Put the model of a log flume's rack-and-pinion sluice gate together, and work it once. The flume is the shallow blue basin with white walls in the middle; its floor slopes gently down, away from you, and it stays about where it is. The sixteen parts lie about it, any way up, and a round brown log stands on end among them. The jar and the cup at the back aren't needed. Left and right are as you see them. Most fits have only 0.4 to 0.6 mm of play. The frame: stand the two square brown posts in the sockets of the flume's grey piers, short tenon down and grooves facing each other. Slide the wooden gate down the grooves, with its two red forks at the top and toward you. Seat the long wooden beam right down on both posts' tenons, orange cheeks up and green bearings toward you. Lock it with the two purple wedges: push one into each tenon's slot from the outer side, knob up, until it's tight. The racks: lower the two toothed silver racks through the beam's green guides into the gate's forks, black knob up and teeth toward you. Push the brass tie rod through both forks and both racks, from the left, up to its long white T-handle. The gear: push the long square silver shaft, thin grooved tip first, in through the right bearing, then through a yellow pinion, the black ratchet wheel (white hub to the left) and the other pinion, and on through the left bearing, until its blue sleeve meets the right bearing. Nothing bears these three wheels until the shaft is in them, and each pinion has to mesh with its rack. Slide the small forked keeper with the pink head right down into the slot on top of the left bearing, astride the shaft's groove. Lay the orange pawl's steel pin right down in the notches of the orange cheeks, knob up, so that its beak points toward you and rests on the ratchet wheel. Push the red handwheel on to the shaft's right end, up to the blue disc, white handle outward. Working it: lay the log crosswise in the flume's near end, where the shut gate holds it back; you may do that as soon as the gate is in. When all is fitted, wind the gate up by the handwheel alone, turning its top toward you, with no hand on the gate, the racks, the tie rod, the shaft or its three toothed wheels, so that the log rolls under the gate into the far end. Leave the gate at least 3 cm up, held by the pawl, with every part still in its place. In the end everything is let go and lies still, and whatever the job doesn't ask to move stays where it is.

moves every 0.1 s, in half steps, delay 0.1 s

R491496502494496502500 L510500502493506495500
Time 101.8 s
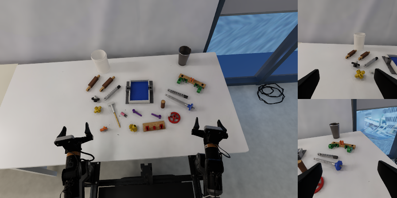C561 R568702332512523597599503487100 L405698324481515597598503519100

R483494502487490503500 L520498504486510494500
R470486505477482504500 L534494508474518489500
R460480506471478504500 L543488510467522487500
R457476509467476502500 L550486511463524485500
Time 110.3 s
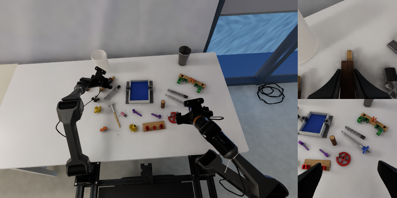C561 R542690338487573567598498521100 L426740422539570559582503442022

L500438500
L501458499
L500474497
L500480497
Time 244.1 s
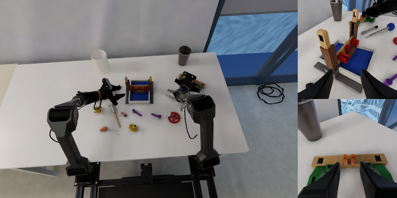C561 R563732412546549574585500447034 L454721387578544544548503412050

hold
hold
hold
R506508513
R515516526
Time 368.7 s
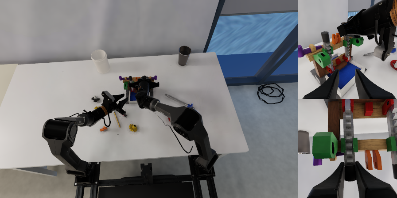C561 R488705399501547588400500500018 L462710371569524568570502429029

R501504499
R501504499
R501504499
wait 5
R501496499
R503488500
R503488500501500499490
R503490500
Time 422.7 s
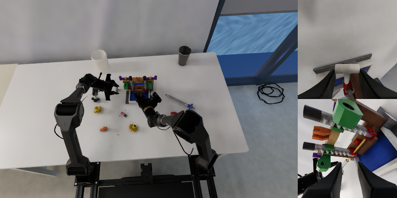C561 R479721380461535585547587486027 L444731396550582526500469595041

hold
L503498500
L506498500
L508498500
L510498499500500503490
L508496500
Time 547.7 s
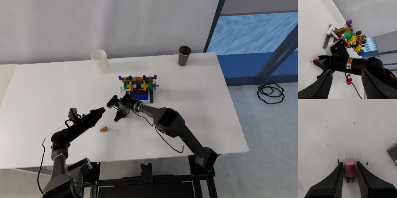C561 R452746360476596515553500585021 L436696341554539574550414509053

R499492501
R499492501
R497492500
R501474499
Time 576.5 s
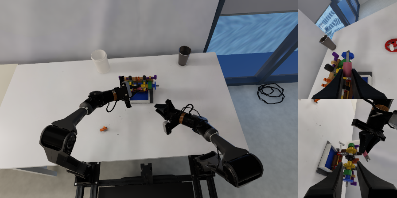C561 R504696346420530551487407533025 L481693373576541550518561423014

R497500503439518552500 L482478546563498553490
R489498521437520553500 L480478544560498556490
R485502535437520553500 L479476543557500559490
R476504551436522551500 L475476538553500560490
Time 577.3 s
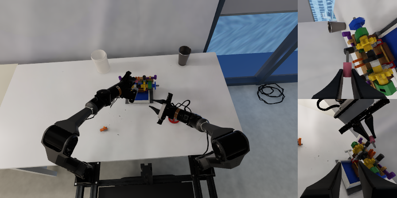C561 R495700358418520553543461582029 L475691387548545576459587474014

R459534577449526542500 L467486524537502574490
R470530559460522533500 L463488519532502578490
R479524546469518525500 L464488516527502578490
R491512526484512515500 L461494510521502578490
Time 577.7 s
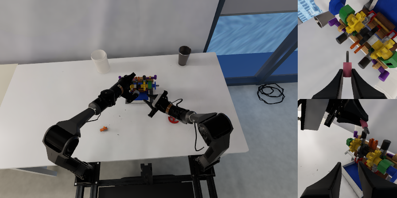C561 R489705367420520557556489582029 L471690389533546583429570490014

R496502514494506508500 L461496508518502578490
R501496507 L460498503515504580490
R501494504 L460498500512504580490
R501494504 L463512498510504577490
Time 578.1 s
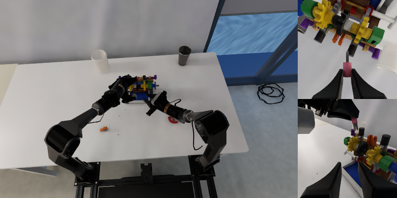C561 R489707369421520559559496580029 L465690390515548586406535497014

R501496504 L466526498506502570490
R501496504 L476534500506502546490
R501498504 L486540499504502526490
L492528500502502511490
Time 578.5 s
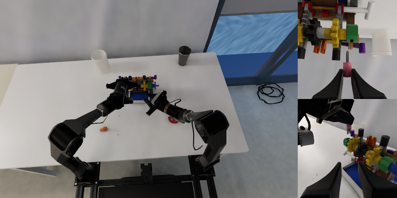C561 R489706369422519559560497580029 L461694390501549587400503500014

L496514501
L496502501
hold
hold
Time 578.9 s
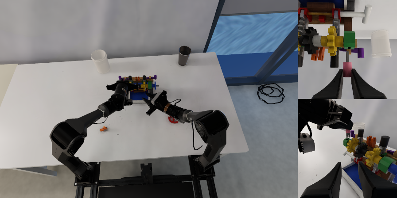C561 R488706369422518559560497580029 L461697390501549587400501500014

hold
hold
hold
hold
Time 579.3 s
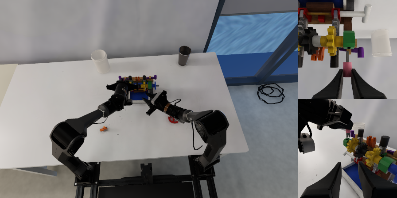C561 R488706369422518559560497580029 L461697390501548588400500501014

hold
hold
L497502500
L497504500
L497506500499498499490
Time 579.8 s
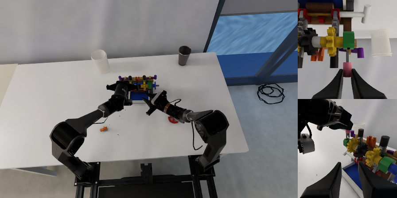C561 R488706369422518559560497580029 L460697390500548588400499501014

L496504501
L497504500
L497504500
L497504500
L499504501
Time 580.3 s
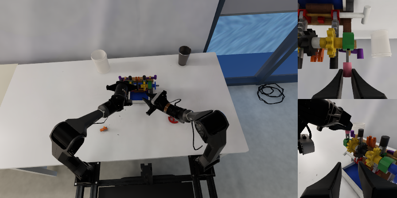C561 R488706369422518559560497580029 L460697389500548588400500501014

L499502501
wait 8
L500502500
L500506500
L500508500
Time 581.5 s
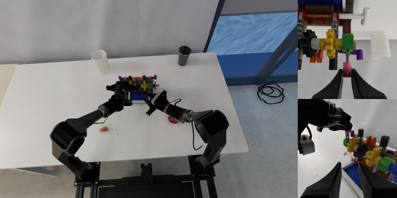C561 R488706369422518559560497580029 L460698389500549587400500500014

L500508500
L500510500
L500512500
L500518500
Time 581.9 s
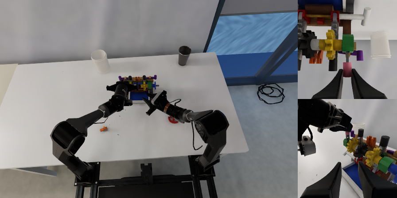C561 R488706369422518559560497580029 L460699390500549587400501499014

L501520499
L501516499
L501510499
L501504499
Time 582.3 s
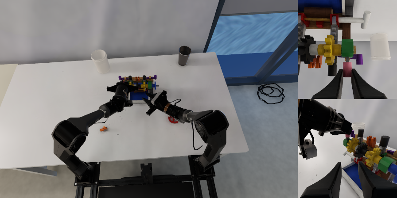C561 R488706369422518559560497580029 L460701390500549587400500499014

L503504497
L501504499
L501504499
L501504499
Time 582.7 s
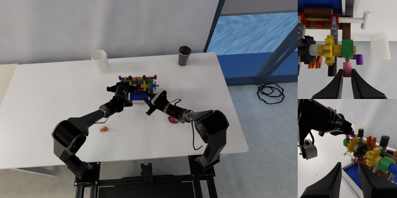C561 R488706369422518559560497580029 L460701390500549587400500499014

hold
hold
hold
hold
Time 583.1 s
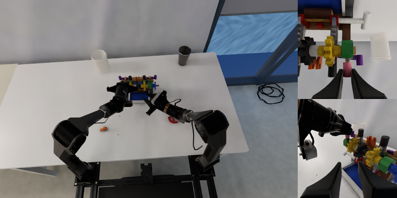C561 R488706369422518559560497580029 L460701390500549587400500500014

hold
L501504499
L501510499
L501514499
L501516499500502500490
L501512499
L501508499
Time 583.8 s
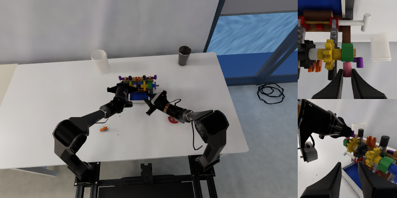C561 R488706369422518559560497580029 L460703390500548588400500500014

L501504499
L501504499
L501504499
L501504499
L501504499
L501504499
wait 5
L500502500499502499514
L500502500499500499507
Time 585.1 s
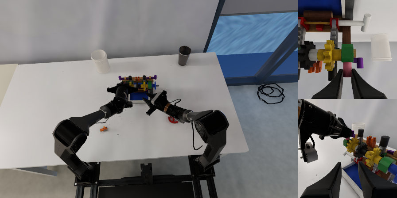C561 R488706369422518559560497580029 L460703390500548588400500501015

hold
L494492502
L494488502
L496488504
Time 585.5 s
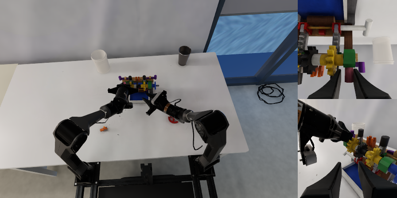C561 R488706369422518559560497580029 L461705389502550586400501502021

L496488504
L498478486
L501468467504498502500
L499458453
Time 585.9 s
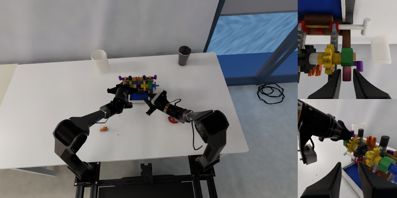C561 R488706369422518559560497580029 L460704388500549587400501500021

L500456446
L470460451498486491500
L443468457494470481500
L413486468490454471500
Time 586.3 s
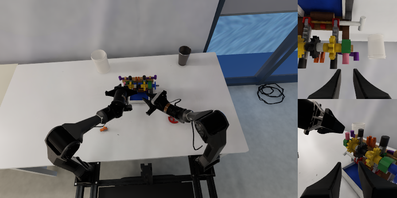C561 R488706369422518559560497580029 L457697380496549587400505493021

L394504477488442465500
L386518481488436462500
L388524479488434460500
L395526473490434458500
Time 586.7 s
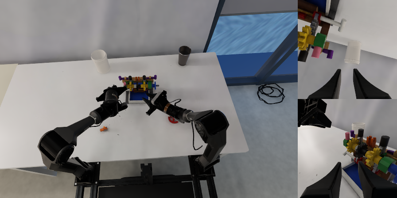C561 R488706369422518559560497580029 L440698377478557579411521459021

L399528467493434458500
L405530462493432458500
L407530459494432460500
L415530455497430460500
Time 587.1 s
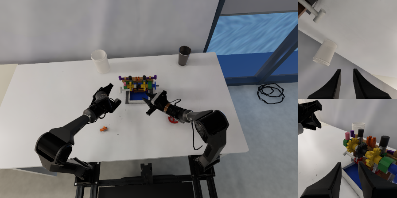C561 R488706369422518559560497580029 L425703373465566567435534432021

L422530451497430460500
L428530446498430462500
L434530444498430462500
L443532441499430463500
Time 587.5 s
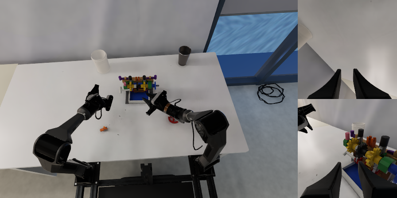C561 R488706369422518559560497580029 L412708365456576549475542413021

L448532439499428463500
L458532438498428464500
L463532437498428464500
L471532437499428466505
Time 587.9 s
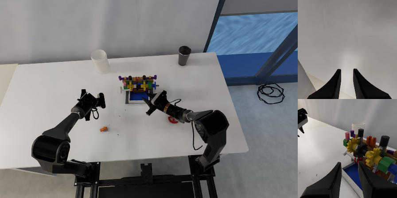C561 R488706369422518559560497580029 L404713356456585529519541411021

L477532438499428466505
L485532438501428467500
L491530441499426469500
L498528443499426469500
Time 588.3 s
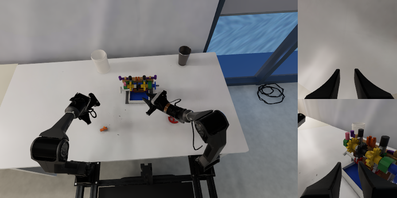C561 R488706369422518559560497580029 L399719345465593509564531430025

L500528446499426469500
L506528447498426470500
L510526451498424470500
L514524455496424471500
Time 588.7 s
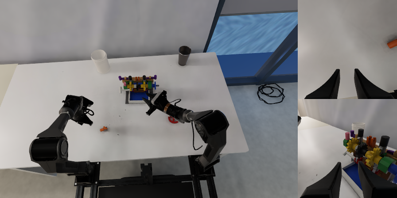C561 R488706369422518559560497580029 L399723336479598495591518463025

L517522458496424471500
L522522462495424473500
L523522466493426474500
L524520470493424474500
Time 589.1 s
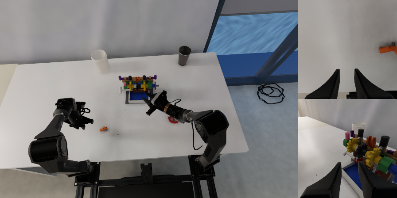C561 R488706369422518559560497580029 L401725330497599488600503504025

L526520475490424474500
L527518479490424474500
L527516482490424474500
L528514486490424474500
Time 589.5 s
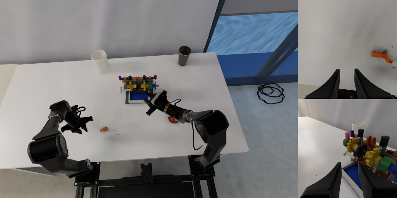C561 R488706369422518559560497580029 L404727327514598487591492540025

L526512490487424474500
L526510496486424472500
L526508499486426472500
L524506503486426472500
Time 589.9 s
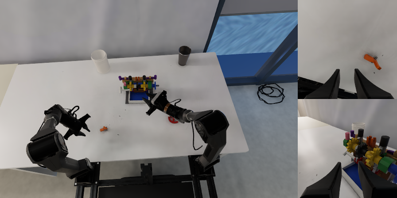C561 R488706369422518559560497580029 L408729325535594492560484578025

L522506507486426472500
L521504511485426471500
L519502515483426469500
L516502521483426469500
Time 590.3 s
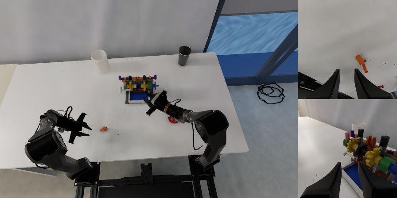C561 R488706369422518559560497580029 L411729327549587503522484596025

L513502523482426468500
L517510525482432468500
L522518528484436466500
L526530523487460477500
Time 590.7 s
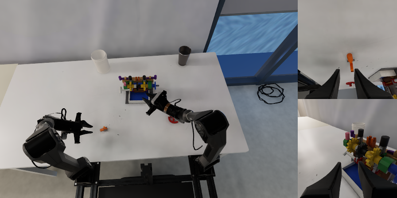C561 R488706369422518559560497580029 L414730330561578516482494598025

L526538517492478485500
L516530509496492496500
L510518505
L504510502
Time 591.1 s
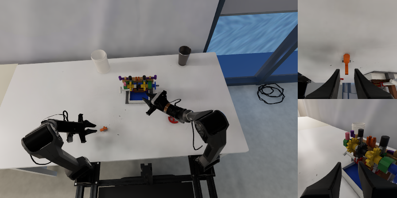C561 R488706369422518559560497580029 L417733332564574519472499596025

L501508499
L501508499
L501508499
L500506500
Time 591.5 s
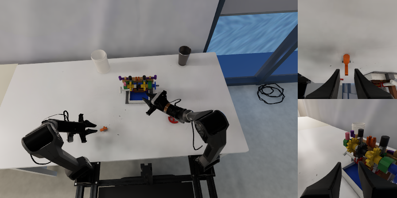C561 R488706369422518559560497580029 L417734332564575519472499596025

L500504500
hold
hold
hold
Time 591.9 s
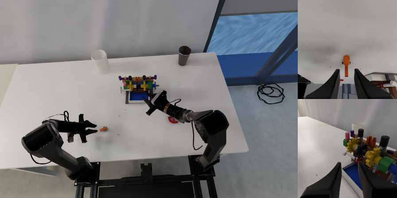C561 R488706369422518559560497580029 L417734332563575519472499596025

hold
L511514503
L522526507
L529534509
L531538510
L526532511
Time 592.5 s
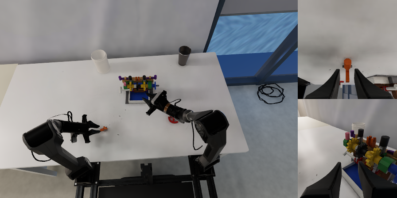C561 R488706369422518559560497580029 L421739333564575519473499596025

L522528510
L512516508
L505508503
hold
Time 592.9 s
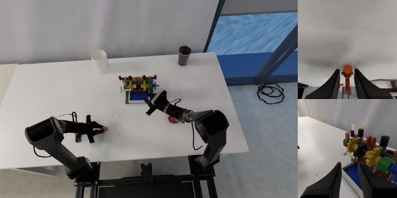C561 R488706369422518559560497580029 L424743334563575519472499596025

hold
hold
hold
L500500500500502500474
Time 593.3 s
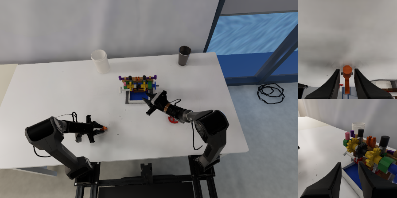C561 R488706369422518559560497580029 L425743334563575519472499596025

L500500500500502500474
L500500500500500500486
L500500500500500500486
L500500500500502500486
L500476500
L500452500
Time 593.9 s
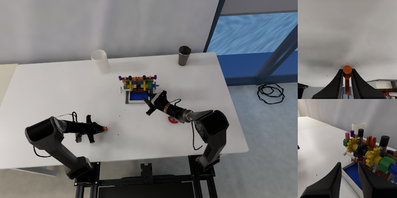C561 R488706369422518559560497580029 L425743334563575519472499596014

L499438501
L500432503
L500452503
L500470503
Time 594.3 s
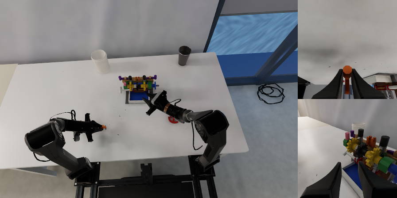C561 R488706369422518559560497580029 L425736334563575518474499596014

L498484504
L497488505
L497488505
L497488505
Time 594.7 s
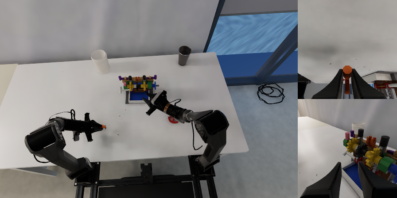C561 R488706369422518559560497580029 L425734334564575518474500596014

L498490504
L499494501
hold
hold
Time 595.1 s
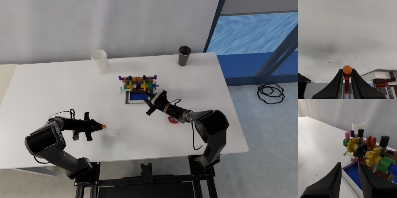C561 R488706369422518559560497580029 L425733334564575518474499596014

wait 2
L500474503
L501446504501502501490
L498438513505514509490
L495444518509526519490
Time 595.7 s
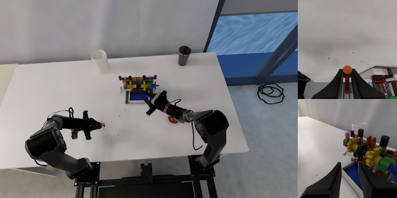C561 R488706369422518559560497580029 L424726336563576519475497597014

L491456526511534528490
L491464532512536532490
L492466536514534531490
L493466541515534532490
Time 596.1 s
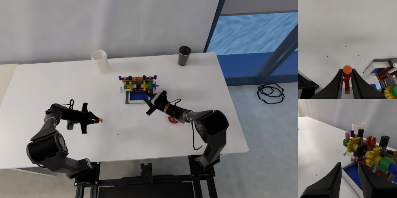C561 R488706369422518559560497580029 L422719341553584513496487599014

L496464544518534532490
L497462548519532534490
L498460552521532532490
L501458555522530534490
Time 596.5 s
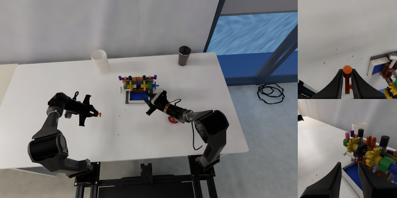C561 R488706369422518559560497580029 L422714348541590513515479597014

L505456560524528533490
L508458563526528533490
L512458567528528531490
L516460569528528531490
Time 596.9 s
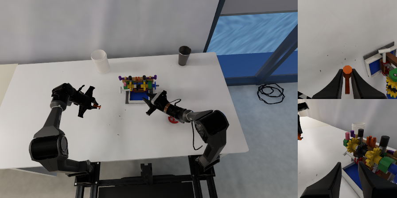C561 R488706369422518559560497580029 L423705356527594519535472589014

L522462576531526532490
L526464581532526530490
L536464583534526529490
L542466583535528528490
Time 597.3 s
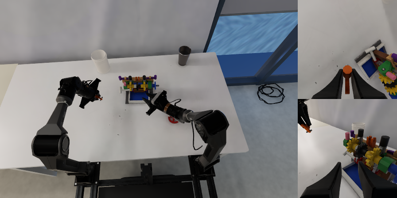C561 R488706369422518559560497580029 L427698368514594532556466575014

L530478561526518517490
L536480559526520517490
L546480564529522517490
L542484556525520516490
